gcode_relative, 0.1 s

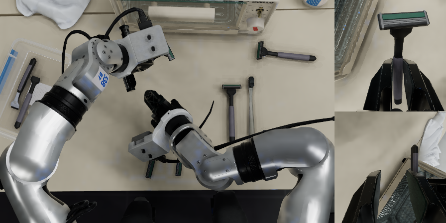R 306 47 73, 63 44 -64, 40 53 75, 28. L 381 54 89, 24 -45 -86, -95 -30 -11, 11. Camera 150 -6 842, 17 4 -99, -2 -100 -4

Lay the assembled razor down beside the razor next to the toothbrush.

T1 G91 G1 X0.1 Y-5.2 Z0.2 A-3.9 B-0.5 C0.0 S28.0
T2 G91 G1 X-1.3 Y-7.7 Z-0.6 A-0.5 B1.8 C3.0 S0.0
